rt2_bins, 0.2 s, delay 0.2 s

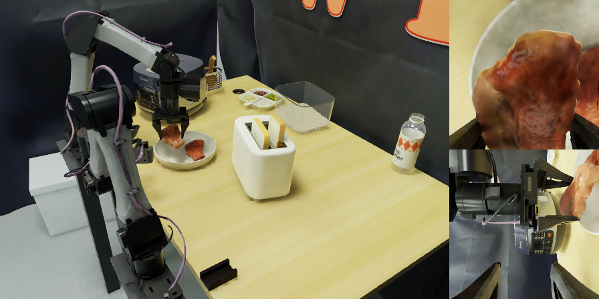R 121 46 158, 84 55 0, -1 2 -100, 39. L 258 116 77, -3 2 -100, 92 -39 -4, 63. Camera -150 -873 697, 44 72 -54, 85 -53 0

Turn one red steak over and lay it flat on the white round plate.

0 128 128 128 128 128 128 141 128 128 128 128 128 128 86
